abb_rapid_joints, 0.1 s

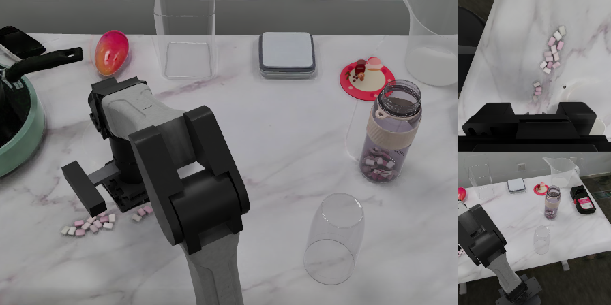R joints 10 105 74 -59 0 -97, 339 17 51, 1 0 -100, 95 30 1, 29. Camera -285 103 941, 59 -19 -79, -31 -95 0
MoveAbsJ [10.2,104.7,73.9,-58.6,0.1,-97.1], vmax, fine, tool0;
g_MoveTo 29.1;

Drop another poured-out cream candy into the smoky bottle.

MoveAbsJ [10.4,104.9,73.4,-57.8,0.1,-96.5], vmax, fine, tool0;
g_MoveTo 29.4;
